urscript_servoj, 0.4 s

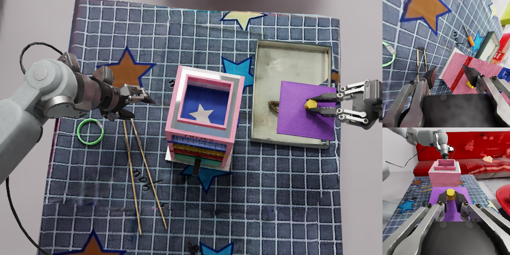R joints -36 19 1 86 50 -1 -78, 429 -227 309, 9 91 -41, 100 -10 0, 20. L joints 25 -39 18 -98 -154 30 -63, 466 136 121, 12 -49 -86, 41 -77 49, 61. Camera 137 3 1155, 27 1 -96, 4 -100 0
servoj([-0.6278, 0.3316, 0.0096, 1.5069, 0.8770, -0.0198, -1.3667]) # right
rq_move(204) # right
servoj([0.4367, -0.6873, 0.3117, -1.7076, -2.6931, 0.5223, -1.0911]) # left
rq_move(100) # left

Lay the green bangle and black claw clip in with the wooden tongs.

rq_move(255) # right
servoj([0.3399, -0.7681, 0.4329, -1.7337, -2.6352, 0.4684, -1.3575]) # left
rq_move(98) # left
